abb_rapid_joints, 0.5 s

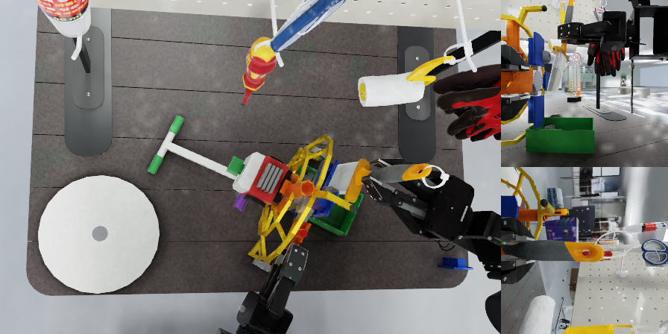R joints -19 -33 41 -71 -41 -21 42, 513 -83 224, 45 89 3, 89 -45 -1, 20. L joints 1 24 -59 -89 -66 27 24, 406 7 122, 89 -46 -1, 0 0 -100, 27. Camera 446 212 856, 12 -19 -98, -1 -98 19
T_ROB_R: MoveAbsJ [-18.7,-32.6,41.2,-71.1,-41.0,-20.9,41.7], vmax, fine, tool0;
T_ROB_R: g_MoveTo 19.6;
T_ROB_L: MoveAbsJ [0.6,24.1,-58.6,-89.0,-65.7,26.8,24.4], vmax, fine, tool0;
T_ROB_L: g_MoveTo 27.0;

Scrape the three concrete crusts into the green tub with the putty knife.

T_ROB_R: MoveAbsJ [-15.9,-41.2,39.1,-83.4,-45.1,-16.4,39.2], vmax, fine, tool0;
T_ROB_R: g_MoveTo 0.0;
T_ROB_L: g_MoveTo 26.5;
